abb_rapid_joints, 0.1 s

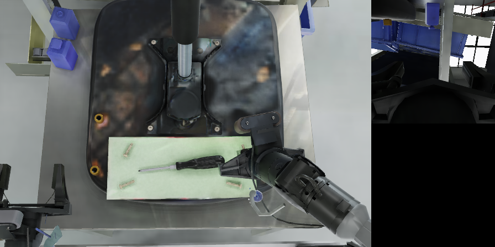R joints 45 70 -44 -10 44 40, 222 -123 90, 40 20 -89, -19 97 13, 7. L joints -1 0 4 1 4 -2, 188 290 127, 100 -2 -5, 2 100 -3, 86. Camera 27 3 919, 30 0 -95, -2 -100 0
T_ROB_R: MoveAbsJ [44.9,69.9,-44.5,-10.4,43.8,39.6], vmax, fine, tool0;
T_ROB_R: g_MoveTo 7.2;
T_ROB_L: MoveAbsJ [-1.3,-0.2,3.8,0.9,4.4,-2.5], vmax, fine, tool0;
T_ROB_L: g_MoveTo 85.8;

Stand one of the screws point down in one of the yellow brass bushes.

T_ROB_R: MoveAbsJ [40.5,67.3,-45.1,-2.8,44.6,42.1], vmax, fine, tool0;
T_ROB_R: g_MoveTo 3.6;
